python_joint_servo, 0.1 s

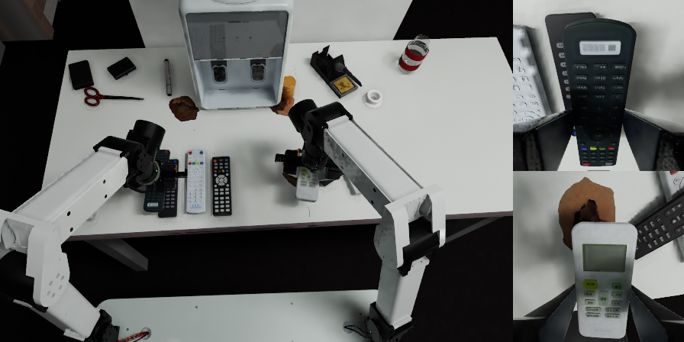R joints 21 116 94 -71 1 32, 348 -164 83, -1 -2 -100, -16 -99 2, 54. L joints -15 101 69 -44 -6 -15, 352 212 62, 22 1 -98, 2 100 2, 45. Camera -3 -4 893, 41 -4 -91, -3 -100 3
right.servo_j([0.366, 2.017, 1.649, -1.231, 0.011, 0.552])
right.gripper.move(0.054)
left.servo_j([-0.259, 1.768, 1.205, -0.776, -0.102, -0.261])
left.gripper.move(0.045)

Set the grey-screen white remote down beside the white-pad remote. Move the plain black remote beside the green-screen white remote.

right.servo_j([0.547, 2.149, 1.834, -1.284, 0.008, 0.627])
right.gripper.move(0.014)
left.servo_j([-0.063, 1.704, 1.115, -0.710, -0.048, -0.080])
left.gripper.move(0.000)
